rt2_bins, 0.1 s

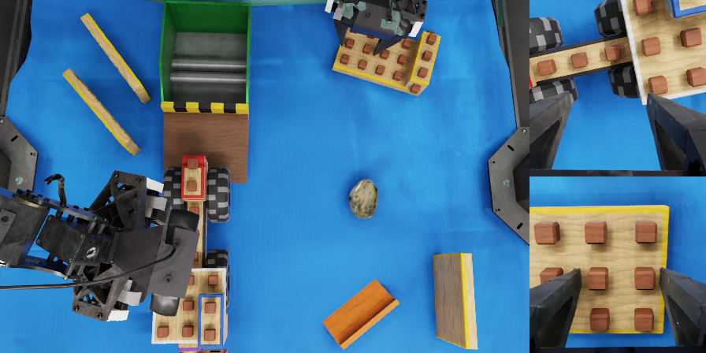R 250 -164 31, -26 6 -96, 29 96 -1, 51. L -115 131 159, -5 -33 -94, -98 21 -2, 51. Camera -134 11 681, 21 -2 -98, 1 -100 2

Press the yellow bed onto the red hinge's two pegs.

0 128 128 128 128 128 128 40 140 132 127 129 127 120 41
